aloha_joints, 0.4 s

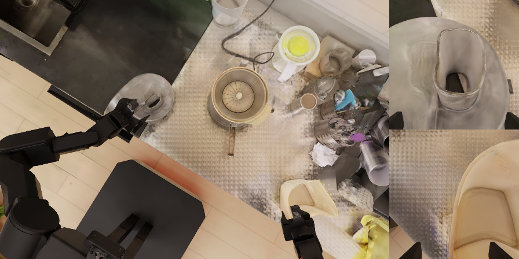R joints -43 79 62 -83 -61 39 29, 397 -459 190, 41 32 -85, 72 -69 9, 50. L joints 19 -43 -48 107 44 27 -39, 439 201 119, 70 -24 -67, -33 -95 0, 76. Camera 386 -72 1392, 7 4 -100, 52 -86 0
[0.325, -0.750, -0.831, 1.868, 0.761, 0.470, -0.681, 0.76, -0.752, 1.386, 1.088, -1.442, -1.058, 0.672, 0.505, 0.50]

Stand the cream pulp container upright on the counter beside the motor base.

[0.341, -0.749, -0.817, 1.873, 0.765, 0.463, -0.670, 0.78, -0.734, 1.364, 1.102, -1.420, -1.043, 0.659, 0.494, 0.50]
